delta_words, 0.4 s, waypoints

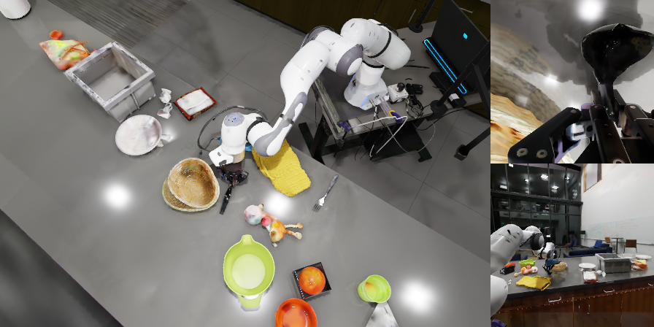R -75 1212 522, -7 95 -29, 96 -2 -29, 15. Camera 1235, -1 89 45, 100 2 0

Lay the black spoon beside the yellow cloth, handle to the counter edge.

R right 26 up 101 away 42 tipaway 1 tipleft 1 close 15
